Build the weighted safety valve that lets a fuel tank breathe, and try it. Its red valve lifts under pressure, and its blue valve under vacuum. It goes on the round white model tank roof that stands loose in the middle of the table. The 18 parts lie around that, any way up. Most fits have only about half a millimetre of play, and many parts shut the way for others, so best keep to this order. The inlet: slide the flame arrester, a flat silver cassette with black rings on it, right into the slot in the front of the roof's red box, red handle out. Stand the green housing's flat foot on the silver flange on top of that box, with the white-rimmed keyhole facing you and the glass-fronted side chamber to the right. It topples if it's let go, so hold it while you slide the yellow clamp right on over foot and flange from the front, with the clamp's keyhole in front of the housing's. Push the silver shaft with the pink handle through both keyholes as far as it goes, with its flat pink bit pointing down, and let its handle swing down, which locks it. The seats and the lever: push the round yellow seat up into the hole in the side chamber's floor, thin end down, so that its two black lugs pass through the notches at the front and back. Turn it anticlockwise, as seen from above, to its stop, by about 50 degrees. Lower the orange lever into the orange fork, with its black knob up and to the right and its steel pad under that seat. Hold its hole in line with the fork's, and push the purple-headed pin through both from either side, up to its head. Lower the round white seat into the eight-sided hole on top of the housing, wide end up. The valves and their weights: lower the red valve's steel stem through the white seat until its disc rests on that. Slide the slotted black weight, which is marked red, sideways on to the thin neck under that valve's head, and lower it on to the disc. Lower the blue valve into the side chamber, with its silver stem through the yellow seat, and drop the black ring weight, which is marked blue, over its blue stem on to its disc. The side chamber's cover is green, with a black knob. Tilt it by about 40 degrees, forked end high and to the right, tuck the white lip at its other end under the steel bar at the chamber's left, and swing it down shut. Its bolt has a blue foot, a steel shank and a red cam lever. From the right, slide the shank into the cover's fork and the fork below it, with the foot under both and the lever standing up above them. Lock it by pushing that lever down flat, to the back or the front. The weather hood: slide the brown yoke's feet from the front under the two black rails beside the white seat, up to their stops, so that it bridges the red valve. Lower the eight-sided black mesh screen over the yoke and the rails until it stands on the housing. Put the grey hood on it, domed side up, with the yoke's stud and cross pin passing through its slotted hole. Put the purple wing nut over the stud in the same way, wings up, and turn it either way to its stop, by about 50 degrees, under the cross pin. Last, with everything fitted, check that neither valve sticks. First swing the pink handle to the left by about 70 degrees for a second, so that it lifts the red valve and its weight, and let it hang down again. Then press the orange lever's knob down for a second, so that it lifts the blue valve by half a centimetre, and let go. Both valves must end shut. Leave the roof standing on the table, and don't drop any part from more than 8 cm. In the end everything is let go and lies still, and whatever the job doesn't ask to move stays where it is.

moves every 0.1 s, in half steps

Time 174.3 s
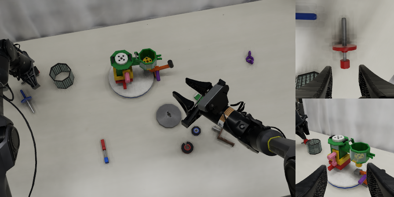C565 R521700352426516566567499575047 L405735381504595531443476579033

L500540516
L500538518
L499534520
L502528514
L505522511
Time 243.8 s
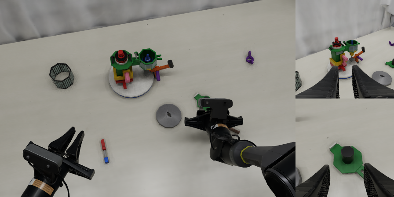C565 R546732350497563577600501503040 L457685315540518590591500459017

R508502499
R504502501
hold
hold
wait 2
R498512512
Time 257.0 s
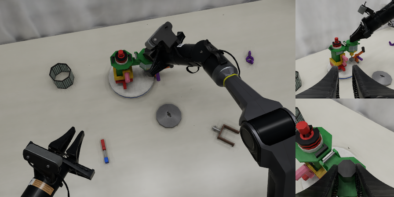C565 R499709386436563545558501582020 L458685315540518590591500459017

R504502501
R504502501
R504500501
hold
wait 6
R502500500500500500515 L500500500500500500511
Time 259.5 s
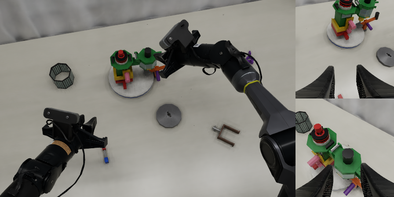C565 R509694377436561547559500581033 L461703330529564571596482478027

R566382428507508509500 L508606515407466504500
R565390418505508511500 L508600497408466510500
R565398410505508511500 L510594485410466512500
R564408400505508511500 L510586469409464514500
R563414393505506509500 L510578459409464518500
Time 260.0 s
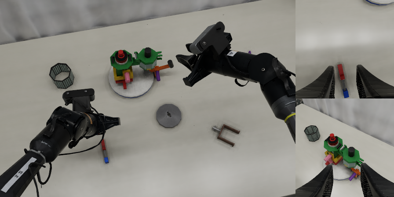C565 R522671360435553554563500577033 L462722331510596525598487512027

R554432400505506507500 L508570459427472516500
R544448411503506506500 L505564462446478513500
R529468435501504504500 L503552474469488508500
R520482454 L502542484483492504500
R512492473 L504524488492496501500
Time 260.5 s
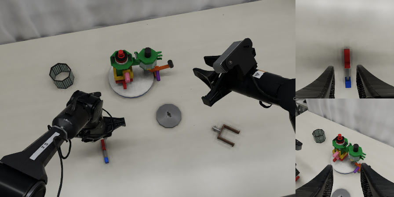C565 R529661346434549557565499576033 L462733326501600498597500524027

R508498487 L503514492494496499500
R505500493 L503510492
R505500495 L503508492
R503500494 L503508492
R503500494 L503508492
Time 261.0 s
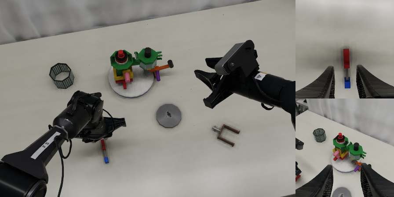C565 R530661345435549557566500575033 L463733326501600497597500525027

R503498496 L503506494
L501504496
hold
hold
hold
L502518498
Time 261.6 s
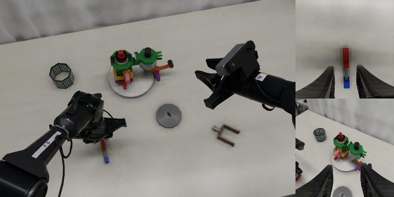C565 R530661344435550557566500575033 L463734326501600496597500526027

L504536497
L505546495
L504546499500502500500
L502544500
L502542502
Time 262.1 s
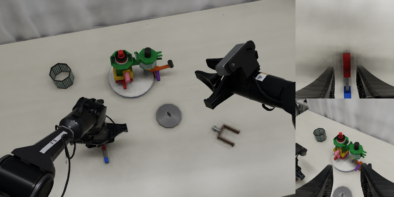C565 R530661344435550557566500575033 L463743324501600494597501526027

L502532502
L502522502
L502512502
L502506502
hold
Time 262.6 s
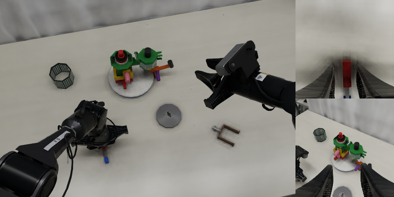C565 R530661344435550557566500575033 L463747325501600495597501526027

hold
hold
L500500500502502498473
L500500500502502500473
L500500500502502500488
L500498500500502500492
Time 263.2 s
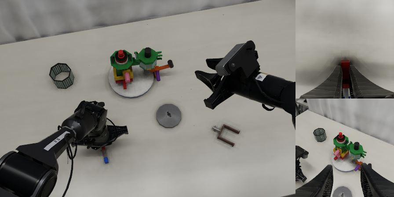C565 R530661344435550557566500575033 L463747325501600495597500526009

L500498500500502500492
L500500500500502500492
hold
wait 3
L497484504
L493468507502500500492
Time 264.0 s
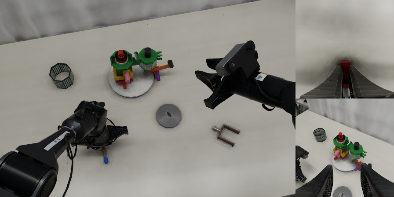C565 R530661344435550557566500575033 L463747325501600495597500525009

L517450510507504495492
L540434516512510487492
L582442535524520475492
L616454550533526466492
L632462568541528463492
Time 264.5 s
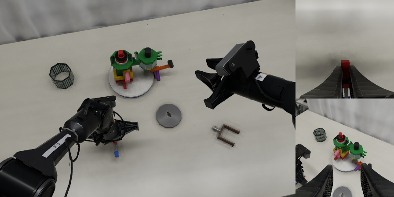C565 R530661344435550557566500575033 L476738329514599506598485512009

L634462585546526462492
L629462592547522464492
L622462595549518464492
L620452597553514467492
L616444600555512469492
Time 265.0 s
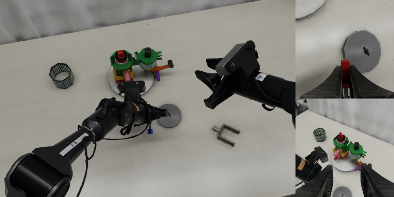C565 R530661344435550557566500575033 L502732347540586533592462488009

L611434604558508472492
L607426605562504472492
L597416608568498475492
L588410609574492478492
L570402610579478484492
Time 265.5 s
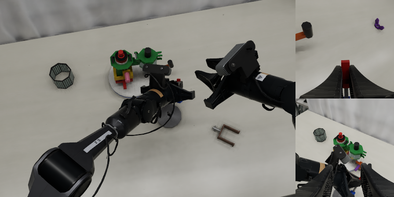C565 R530661344435550557566500575033 L524720368553556564585458467009

L556394610584468487492
L519406599581450499492
L491418586576436504492
L452450560561424514492
L424478540546414516492
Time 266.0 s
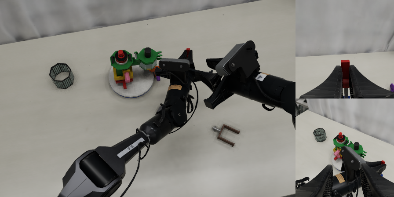C565 R530661344435550557566500575033 L527707385521513597595476482009

L407500530531422512492
L402514527519434507492
L423506516510460499492
L442494510506480499492
L463486507504492497492
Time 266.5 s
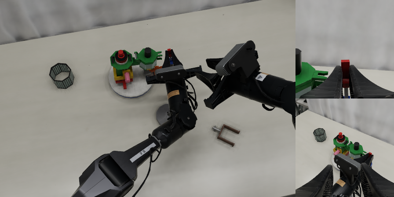C565 R530661344435550557566500575033 L514712387488504599598483512009

L475478507505496495492
L485470506507498495492
L489468507506498497492
L491468507506498497492
L491470507506498497492
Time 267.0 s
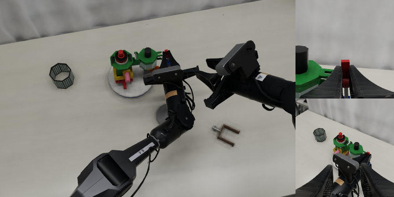C565 R530661344435550557566500575033 L512712387487504599598483513009

L491470507506500497492
L491474507506500497492
L493482505
L498494502
hold
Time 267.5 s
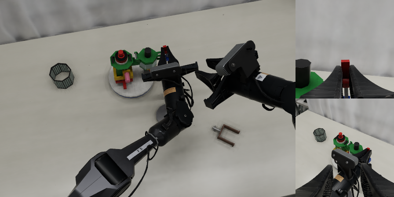C565 R530661344435550557566500575033 L511708388487501599597481513009

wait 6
L500498500500498502492
L500498502498496502492
L496496501
L492500501
L490508499
L488508500
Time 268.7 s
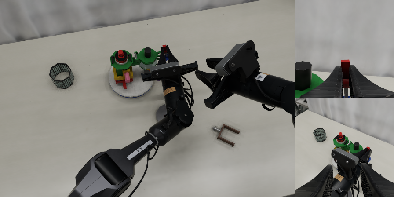C565 R530661344435550557566500575033 L510708388486502599597482514009

L486504500
L484498500
L488496502
L492496503
L494496503
